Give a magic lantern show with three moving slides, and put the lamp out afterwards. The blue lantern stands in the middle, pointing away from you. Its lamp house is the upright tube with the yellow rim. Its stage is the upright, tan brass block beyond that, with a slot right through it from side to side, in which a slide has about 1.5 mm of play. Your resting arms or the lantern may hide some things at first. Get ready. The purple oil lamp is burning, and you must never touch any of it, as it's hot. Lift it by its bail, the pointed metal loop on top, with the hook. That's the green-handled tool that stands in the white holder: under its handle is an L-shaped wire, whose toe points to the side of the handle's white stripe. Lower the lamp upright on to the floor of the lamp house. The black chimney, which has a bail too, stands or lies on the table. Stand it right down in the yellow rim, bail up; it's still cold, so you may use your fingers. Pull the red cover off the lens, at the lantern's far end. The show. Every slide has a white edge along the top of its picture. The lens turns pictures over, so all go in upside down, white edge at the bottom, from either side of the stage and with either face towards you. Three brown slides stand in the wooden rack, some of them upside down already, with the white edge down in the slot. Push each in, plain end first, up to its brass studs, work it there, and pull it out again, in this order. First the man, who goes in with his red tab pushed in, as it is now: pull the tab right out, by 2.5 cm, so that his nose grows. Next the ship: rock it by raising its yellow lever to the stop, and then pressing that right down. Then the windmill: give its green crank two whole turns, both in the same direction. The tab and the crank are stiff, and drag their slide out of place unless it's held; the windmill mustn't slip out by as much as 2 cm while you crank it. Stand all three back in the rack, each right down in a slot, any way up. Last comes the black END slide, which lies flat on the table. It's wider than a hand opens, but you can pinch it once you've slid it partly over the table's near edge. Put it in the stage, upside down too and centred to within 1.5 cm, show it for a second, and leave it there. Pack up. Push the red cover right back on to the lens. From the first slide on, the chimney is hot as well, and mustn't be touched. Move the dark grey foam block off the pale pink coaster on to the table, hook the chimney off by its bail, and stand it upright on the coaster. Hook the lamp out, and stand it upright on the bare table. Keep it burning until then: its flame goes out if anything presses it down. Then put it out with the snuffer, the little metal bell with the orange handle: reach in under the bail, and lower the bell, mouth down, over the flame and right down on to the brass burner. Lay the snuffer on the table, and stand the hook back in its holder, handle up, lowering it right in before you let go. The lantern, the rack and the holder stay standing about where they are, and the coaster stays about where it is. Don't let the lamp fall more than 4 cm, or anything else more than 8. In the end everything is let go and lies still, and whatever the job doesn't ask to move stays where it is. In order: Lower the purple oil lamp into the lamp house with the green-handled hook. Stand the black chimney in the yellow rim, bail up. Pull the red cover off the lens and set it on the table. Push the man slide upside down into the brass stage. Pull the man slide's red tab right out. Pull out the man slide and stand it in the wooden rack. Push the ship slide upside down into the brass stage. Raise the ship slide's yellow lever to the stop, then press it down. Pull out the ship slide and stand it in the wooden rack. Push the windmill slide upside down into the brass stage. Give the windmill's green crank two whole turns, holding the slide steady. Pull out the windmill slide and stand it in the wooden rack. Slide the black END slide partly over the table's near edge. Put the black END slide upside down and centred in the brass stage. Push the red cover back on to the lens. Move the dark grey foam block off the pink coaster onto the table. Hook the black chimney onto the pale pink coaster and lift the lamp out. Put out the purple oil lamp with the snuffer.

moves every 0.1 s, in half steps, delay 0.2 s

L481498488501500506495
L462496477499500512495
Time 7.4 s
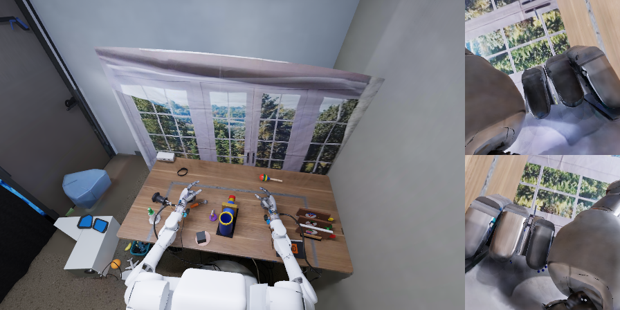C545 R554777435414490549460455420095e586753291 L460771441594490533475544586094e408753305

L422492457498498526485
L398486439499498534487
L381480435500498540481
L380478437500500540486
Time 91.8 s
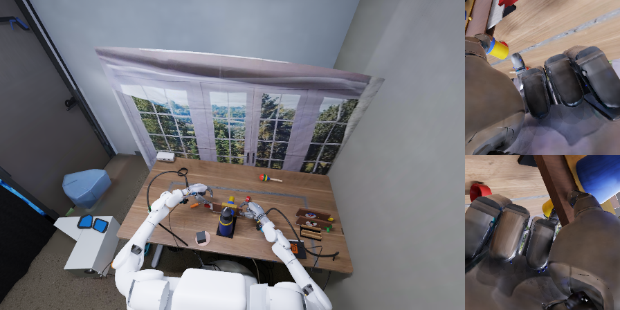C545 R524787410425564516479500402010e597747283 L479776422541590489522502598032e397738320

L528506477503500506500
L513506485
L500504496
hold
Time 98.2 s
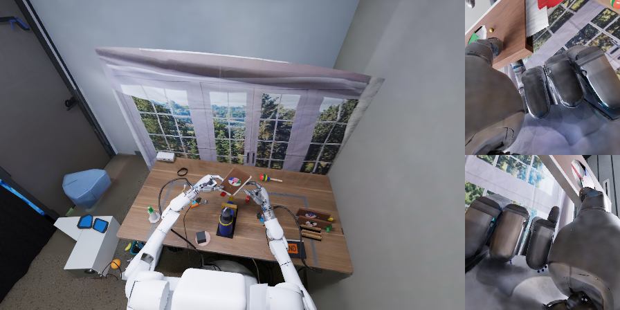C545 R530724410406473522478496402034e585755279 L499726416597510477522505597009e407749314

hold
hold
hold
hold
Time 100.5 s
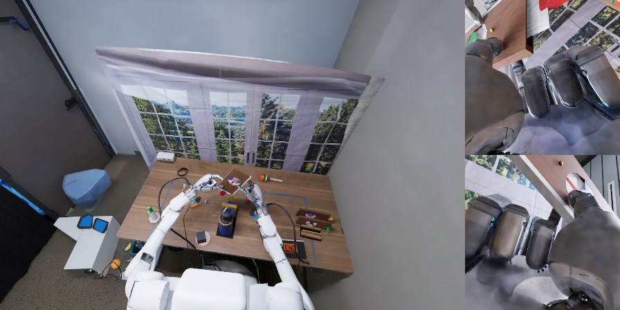C545 R520720412406474523478493403010e582756281 L498726417597510478522504597009e407749315

hold
L500500502498500500514
L500500500498500500511
L500500500500500500506
hold
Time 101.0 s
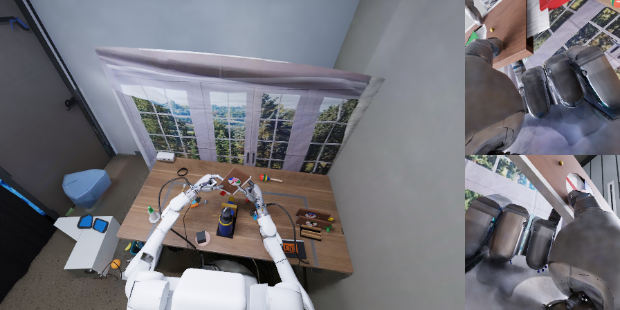C545 R520721412406474523478493403010e582756282 L498726417597510478522505597012e407749315

hold
hold
L502500500500500500517
L502500500500500500517
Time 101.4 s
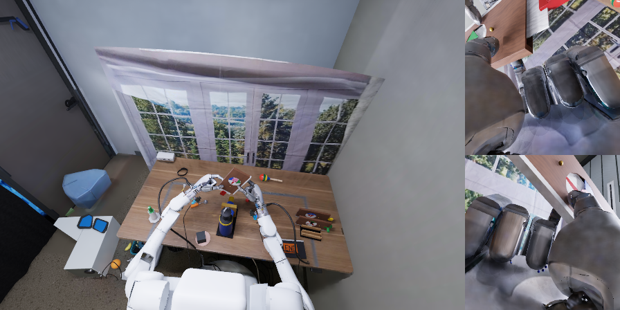C545 R520721412406474523478494403010e582756282 L498726417597510478522505597015e407749315

L502500500500500500510
hold
hold
hold
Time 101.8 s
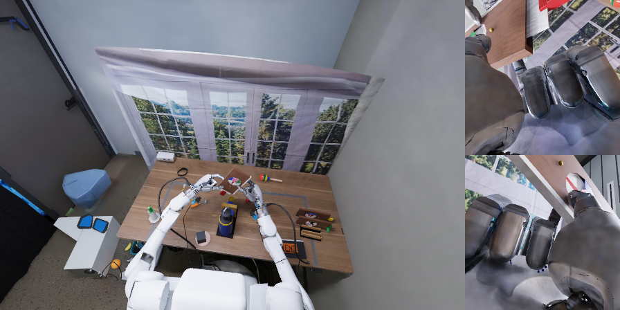C545 R520721412406474523478494403010e582756282 L498726417597510478522505597031e407749315

hold
L486498503
L472496507
R514504495497498492493 L435498516500496502500
R527508491497498486493 L406500523500492504500
R567516482493500470493 L384518529501480510500
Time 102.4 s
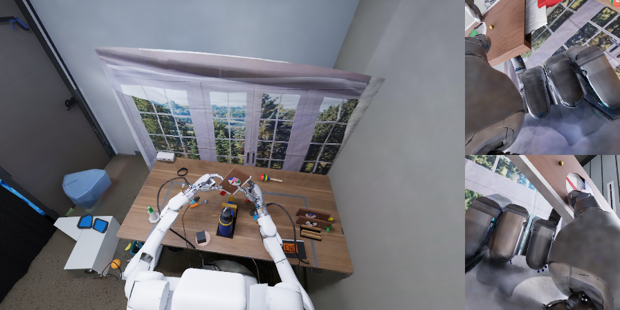C545 R520721412406475523478493403010e584755281 L495726417597510478522505597031e406748314

R594526473490500459493 L378536529501472516500
R613528467491500451493 L378544527502470518500
R613530465491500451493 L380544525502470518500
R615534463491500451493 L380544525502468518500
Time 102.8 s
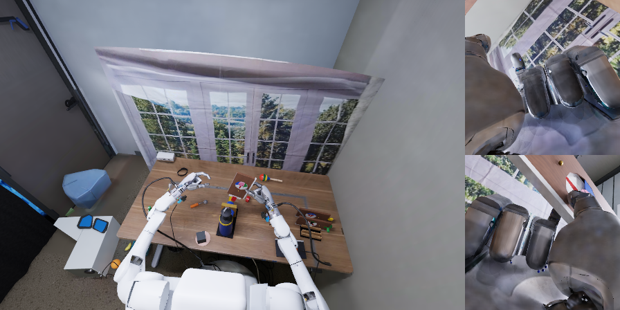C545 R533725408402498522478494403010e597747275 L474729423598517491508505600031e398745309

R615536461489500451493 L378544525502468518500
R617538461489502451493 L390540522501472516500
R619540463489502449493 L399536519501474514500
R619544463489500451493 L429526513501482510500
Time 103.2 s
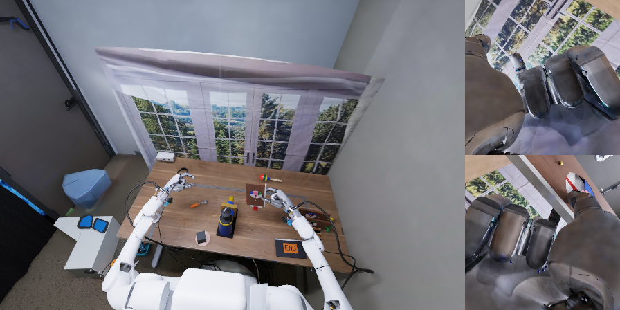C545 R555731400408533520478495403010e611731266 L451737429595528513486502599031e391742302

R619544463491500451493 L452518506501488506500
R619548463489502451493 L478508502
R617548463489502451493 L490504501
R613550467489500451493
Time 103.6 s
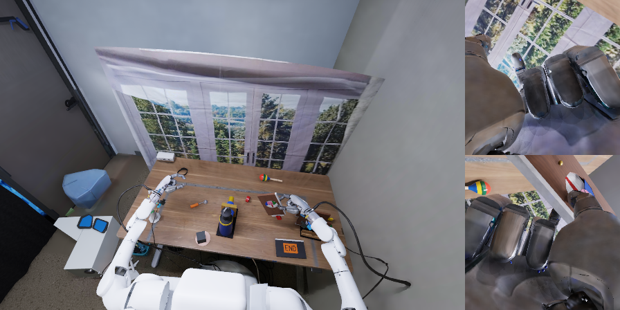C545 R578741393425564516477497403010e617721259 L439741431591534524475500597031e389741298

R614554469490500453493
R612558472490500453493
R610562474490500453493
R606566478490498453493
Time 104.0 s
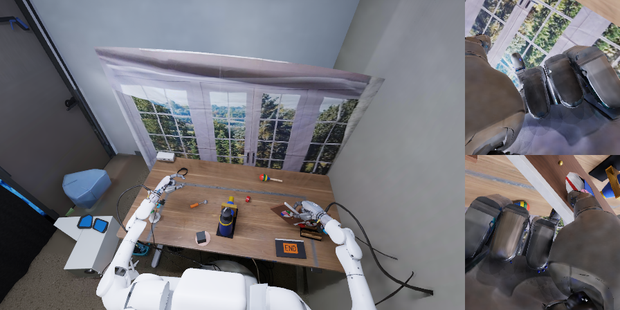C545 R600752386452587510476498403010e619715256 L438741431591534524474500597031e389741298

R605568482490498455493
R601572489490500455493
R598578491490500455493
R586576494490500461493
